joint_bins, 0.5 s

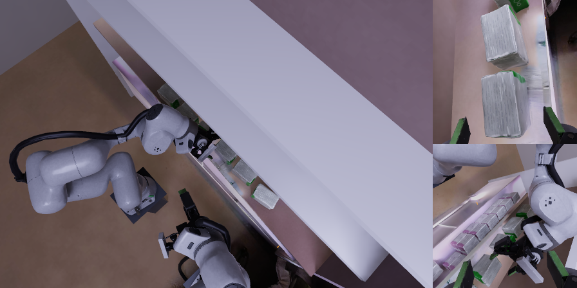R joints 78 -64 -8 -131 -3 118 -87, 143 10 339, 17 75 -65, 29 59 76, 87. L joints -26 -49 7 -151 -27 132 88, 378 105 115, 35 -56 -75, -93 -7 -37, 88. Camera 164 -108 1237, 19 20 -96, 73 -68 0

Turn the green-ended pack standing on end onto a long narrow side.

128 128 128 128 128 128 128 254 127 112 179 123 119 105 156 255
